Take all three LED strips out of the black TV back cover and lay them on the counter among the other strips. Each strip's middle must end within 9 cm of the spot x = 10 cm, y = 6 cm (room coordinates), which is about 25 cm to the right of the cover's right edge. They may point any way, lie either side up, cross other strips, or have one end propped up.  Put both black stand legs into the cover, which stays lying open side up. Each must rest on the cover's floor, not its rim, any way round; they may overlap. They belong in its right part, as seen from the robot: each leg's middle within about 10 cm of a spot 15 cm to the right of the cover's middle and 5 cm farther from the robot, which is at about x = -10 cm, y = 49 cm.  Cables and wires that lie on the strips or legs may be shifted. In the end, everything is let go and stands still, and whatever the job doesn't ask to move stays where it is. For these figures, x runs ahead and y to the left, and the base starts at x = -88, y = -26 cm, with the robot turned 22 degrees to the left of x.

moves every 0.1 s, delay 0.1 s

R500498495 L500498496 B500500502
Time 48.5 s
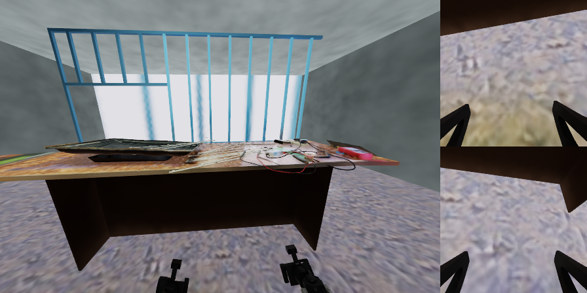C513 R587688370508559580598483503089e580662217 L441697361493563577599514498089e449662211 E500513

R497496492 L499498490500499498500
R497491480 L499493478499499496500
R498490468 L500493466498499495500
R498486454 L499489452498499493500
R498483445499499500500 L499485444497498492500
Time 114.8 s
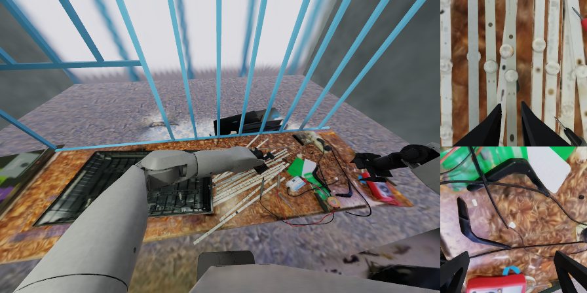C548 R676637328492597525505476597089e673581205 L568673351538590521548500412021e452594299 E500549

hold
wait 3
L500493500
L500487500
L500474501
L499462502
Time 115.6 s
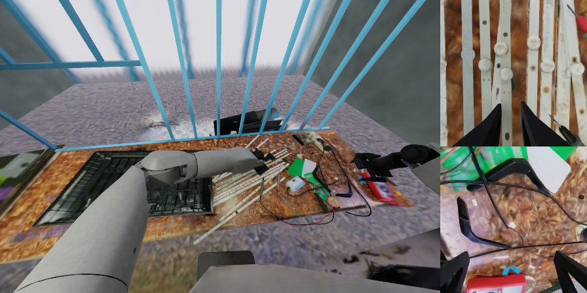C548 R676637328492597525505476597089e673581205 L568672349537591520548499412021e451594299 E500549

L490448500
L480439500502498500500
L458451495502495499507
L440470489502494499507e436477493
L425486483502493500509e426476486
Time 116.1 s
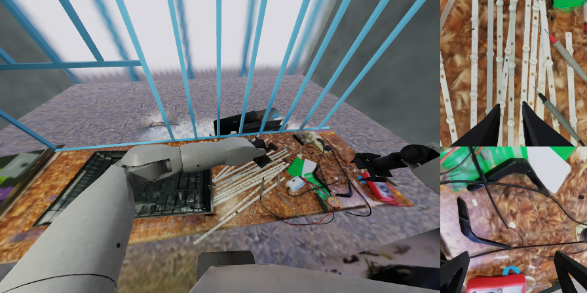C548 R676637328492597525505476597089e673581205 L561648347539589523551500414025e439588299 E500549

L418492481502492500506e421479477
L416489481503491498508e419483468
L412490477503491498506e416485459
L406491475503490498509e413485450
L400491472503489498506e410485440
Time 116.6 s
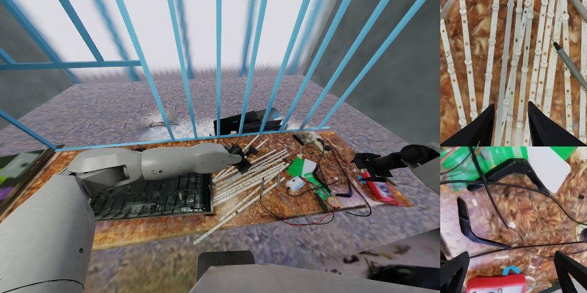C548 R676637328492597525505476597089e673581205 L534647339538588528558501419037e412583290 E500549

L394490470503489498508e408483429
L388490468503488497506e406481418
L382490465504487497509e406479406
L376490462504487497506e406475394
L369489458504486497509e407469381
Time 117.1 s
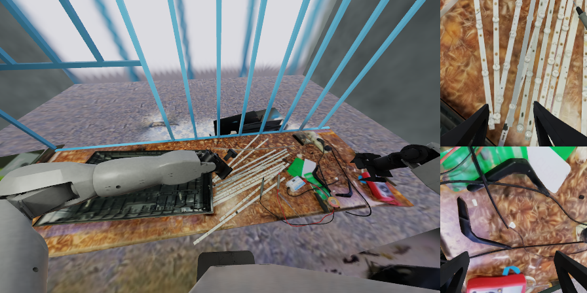C548 R676637328492597525505476597089e673581205 L509645332537587534565502424049e390579274 E500549

L363488456504485497506e410463370
L356486454504484497509e414455358
L349485451505484497506e419447348
L342485447505483497508e426438338
L335484444505483497506e433429330
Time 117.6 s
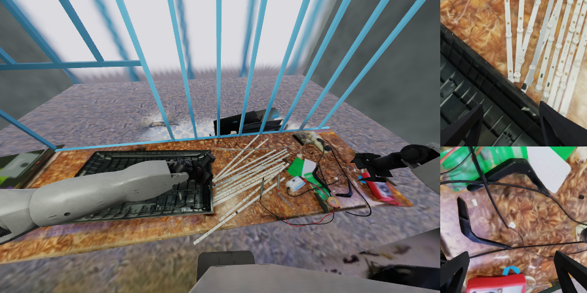C548 R676637327492597525505476597089e673581206 L485644325536585539572501431061e373574252 E500549

R500497500e500500501 L328485440505482497509e442420325
R500492503e501506501 L318492435505482498506e451414321
R502500502501500500500 L307497429504482499508e460406318
R500518493497500500500 L298494426504481500506e471395319
R501528484493500499488e502503497 L292483429506481500509e482387321
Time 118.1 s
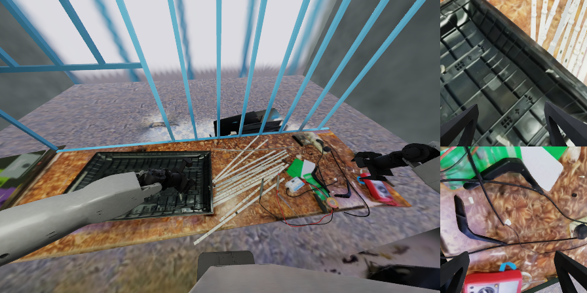C548 R677639330492596525504475597089e674584207 L463647318536582544579498439073e364571227 E500549

R505530480492500498488 L288478429507480499506e493386325
R505520486495500499480 L309477436507482499508e498397344
R506528484494499498487e502499498 L307477433507482499506e507396351
R507542476491499497494e502491499 L305475427505482500500e514391360
R508548467487499496491e501487500 L309470428505483500500e518391372
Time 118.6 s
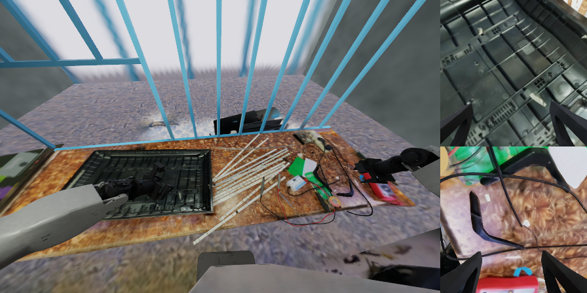C549 R676644325494598517505483598062e670582207 L433644314534580550584497446083e356555209 E500549

R509546467487499497490e498493501 L314466433506483501500e522395384
R507534476491500498488e496497502 L326465439506485501505e524403399
R505525483494500498495e495498502 L340467443505486502505e524414413
R504508493497500499495 L363470450505488502500e522429430
R504502497 L389477456504490502500e519445446
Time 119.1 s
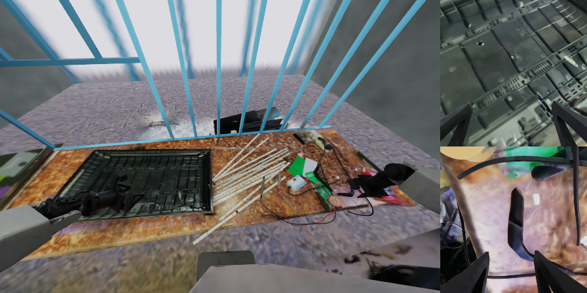C548 R680659311498600500503500600046e674576206 L404636302530577556590497456087e360535186 E500549

R503500500 L422482466502493502500e514461463
L453488479501496502500e508476479
L483494493
L504499501
L507499502
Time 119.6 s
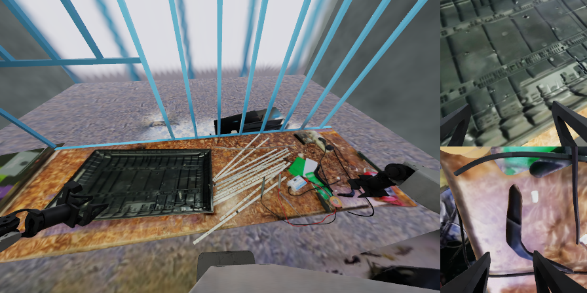C548 R679658313498600500503500600045e672574208 L376631293524577560593500463088e364521176 E500549

L503499501
hold
L501498500
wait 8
R500498500
hold
hold
hold
hold
hold
hold
R500501500
R501504500
R502506500499500499500
R503504501
